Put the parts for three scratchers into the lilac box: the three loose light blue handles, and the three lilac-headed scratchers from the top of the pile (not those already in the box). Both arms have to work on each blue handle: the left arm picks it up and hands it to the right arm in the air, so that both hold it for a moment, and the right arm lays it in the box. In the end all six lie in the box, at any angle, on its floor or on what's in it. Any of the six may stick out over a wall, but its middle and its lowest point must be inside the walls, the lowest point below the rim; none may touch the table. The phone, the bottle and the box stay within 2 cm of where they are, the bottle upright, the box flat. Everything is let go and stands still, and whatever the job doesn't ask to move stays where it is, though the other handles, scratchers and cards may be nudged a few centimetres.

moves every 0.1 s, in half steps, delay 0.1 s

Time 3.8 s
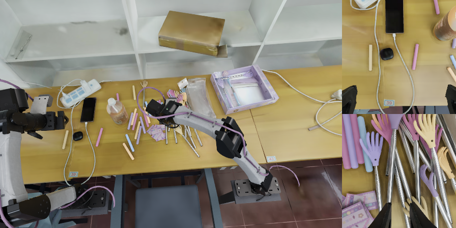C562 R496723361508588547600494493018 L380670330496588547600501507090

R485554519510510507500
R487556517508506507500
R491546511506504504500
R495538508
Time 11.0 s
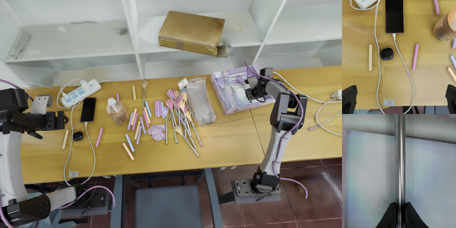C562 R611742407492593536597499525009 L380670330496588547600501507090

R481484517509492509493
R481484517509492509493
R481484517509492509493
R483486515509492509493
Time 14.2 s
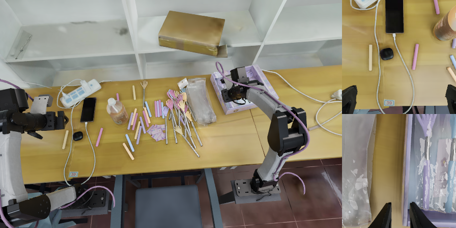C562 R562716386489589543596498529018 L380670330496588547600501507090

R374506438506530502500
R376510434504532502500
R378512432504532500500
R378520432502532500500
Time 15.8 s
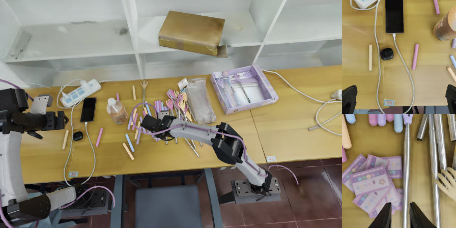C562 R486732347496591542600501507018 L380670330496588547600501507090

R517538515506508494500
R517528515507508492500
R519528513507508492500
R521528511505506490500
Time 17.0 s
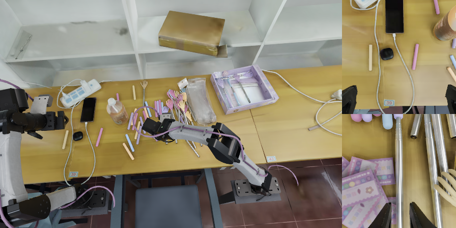C562 R489737348500589545600498504018 L380670330496588547600501507090

R500500506
R497502510
R495504512
R493506514
R489506511
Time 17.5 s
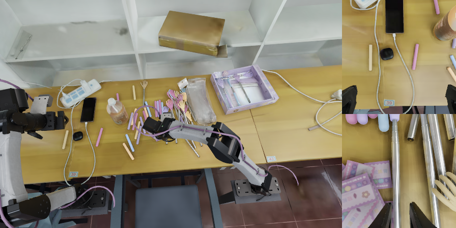C562 R489738349502589545600497502018 L380670330496588547600501507090

R489502507
R488504503
R488508501
R490514501
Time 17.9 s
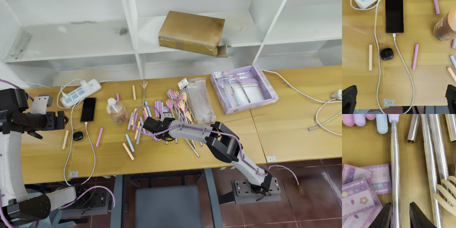C562 R489739350501589545600498502018 L380670330496588547600501507090

R492518499
R496518498
R498518498
R500516496
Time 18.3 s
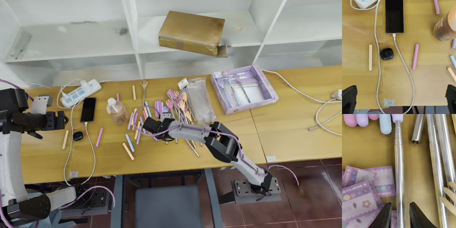C562 R488740351500589546600499502018 L380670330496588547600501507090

R498514496
R500512496
R500510496
R500510496
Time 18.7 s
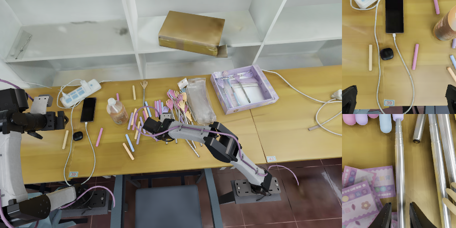C562 R488741351500589546600499502018 L380670330496588547600501507090

R500508496
R500508496
R500506496
R500504496
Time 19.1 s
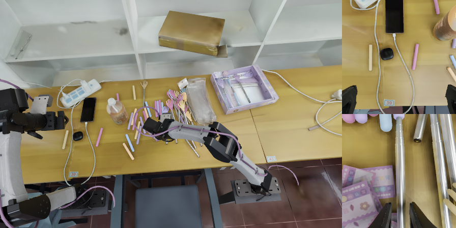C562 R488742351500589546600498503018 L380670330496588547600501507090

hold
hold
hold
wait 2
R498500498500502500483
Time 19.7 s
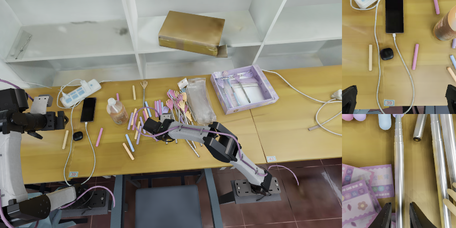C562 R488742351500589545600498504018 L380670330496588547600501507090

R498502498500502500483
R498502498500502500493
R498500500500502500493
R500480500500502500493
R500462500
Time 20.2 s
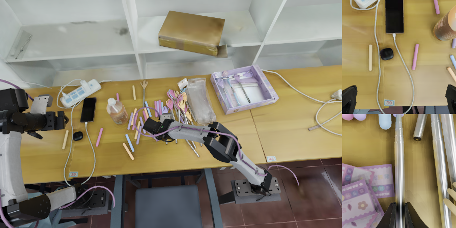C562 R488742351500589545600498503009 L380670330496588547600501507090

R500432500
R496406502
R496370502505500510493
R500342502511500517493
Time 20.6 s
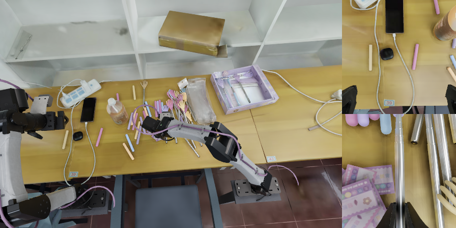C562 R488737351502590544600497503009 L380670330496588547600501507090

R541340519513498519493
R574340539515494519493
R618384562513490513493
R641428583511488509493
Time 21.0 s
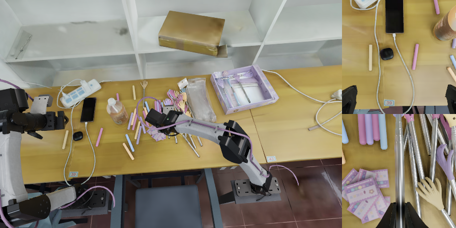C562 R495721352497588547600501504009 L380670330496588547600501507090

R645462588512484505493
R635470587512480505493
R623464584514476507493
R618454588517472511493
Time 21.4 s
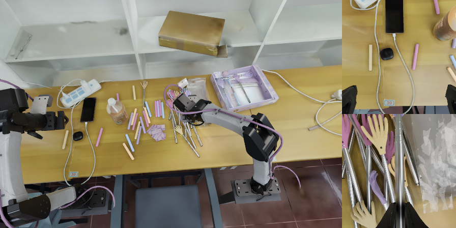C562 R527721366500590545600498505009 L380670330496588547600501507090

R620452588517472509493
R622454588518470507493
R620456588520470505493
R623460586518468505493
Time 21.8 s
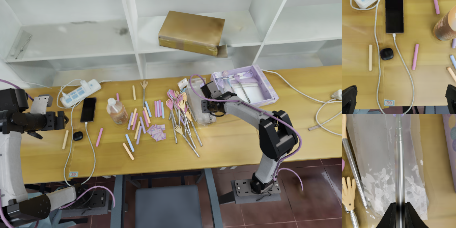C562 R551721379496589545599499510009 L380670330496588547600501507090

R625460584518468503493
R625460586520468503493
R624464588520468501493
R622468596520468499493
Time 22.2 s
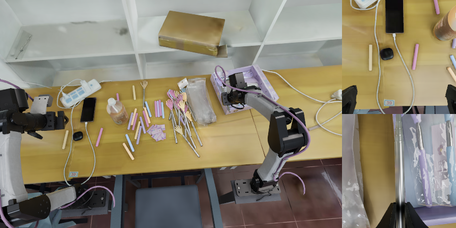C562 R574721389494589545599499516009 L380670330496588547600501507090

R624474598518468499493
R626476595516468499493
R627476587514468497493
R625478580512468497493
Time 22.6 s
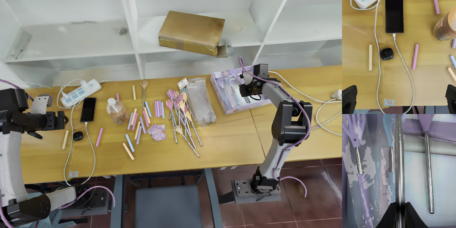C562 R601721406491587549597497524009 L380670330496588547600501507090

R600494565508470499493
R577512551504472500493
R536540524496478504493
R509558511490482505493
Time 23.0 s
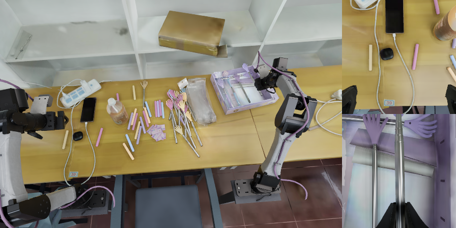C562 R619724415489586549595495530009 L380670330496588547600501507090

R488564501487486507493
R482560503487488507493
R484536507496492506493
R485516511502492504493
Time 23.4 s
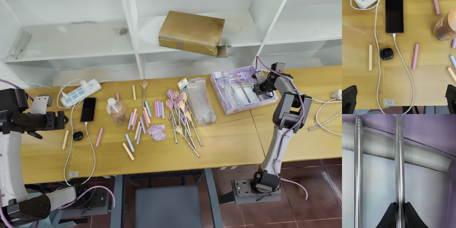C562 R620739414485591539594501534009 L380670330496588547600501507090

R487506507504494504493
R486508507504494502493
R486506507504494502493
R486504505504494502493
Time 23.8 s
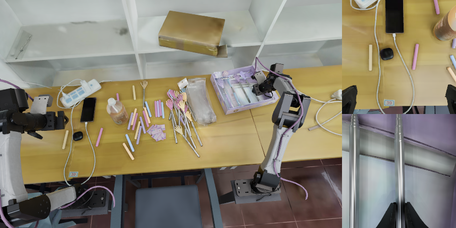C562 R620740414485591540594501534008 L380670330496588547600501507090

R486504503504494504493
R486502503504494504493
R486502501502494504493
R486502501502494504493
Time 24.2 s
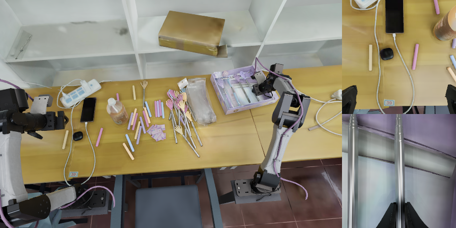C562 R620740415485590540594501534008 L380670330496588547600501507090

R486500501
R488500501
R490500501
R492500501
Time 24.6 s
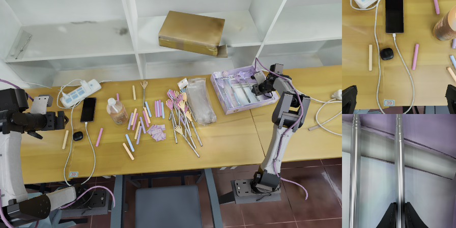C562 R619740415483590541593501536008 L380670330496588547600501507090

R492500499
R496500500
hold
hold
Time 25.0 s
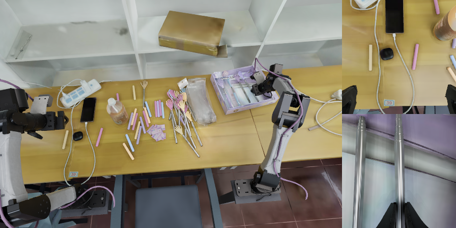C562 R618740415482590541593502537008 L380670330496588547600501507090

R500500500500502500514
R500500498500502500510
R500474498502502498508
R506442502506502496500
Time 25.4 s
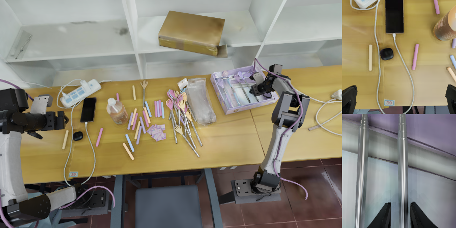C562 R617742414481590540593503537018 L380670330496588547600501507090

R510394507510502497500
R510348507516502495500
R496306500522502493500
R480282493529502492500
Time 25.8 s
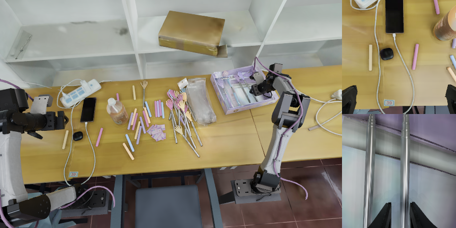C562 R617734413481590540593503538018 L380670330496588547600501507090

R437322458522502493500
R401384425512502497500
R378450400
R380476406502506496500
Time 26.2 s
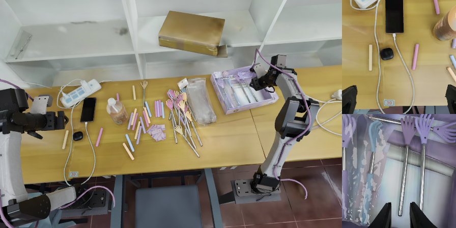C562 R600715402479588543591501542018 L380670330496588547600501507090

R389476417506510494500
R395464427512512495500
R396456431516512495500
R394460431516514495500
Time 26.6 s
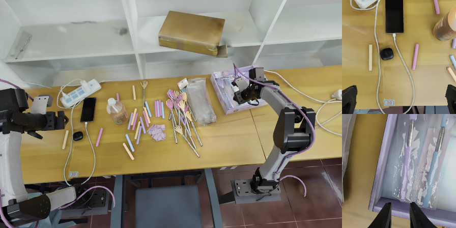C562 R577718384478590537589503545018 L380670330496588547600501507090

R394464429514514495500
R392470429514516497500
R394472429512518499500
R394474429512520499500
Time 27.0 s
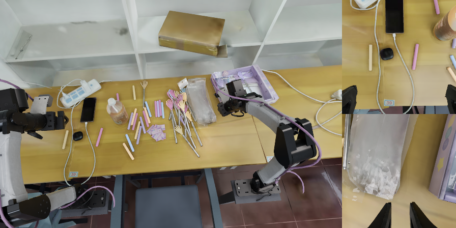C562 R557719369478591536588502548018 L380670330496588547600501507090

R394474431512520501500
R392476429512520501500
R398476433514522501500
R404480440512522503500
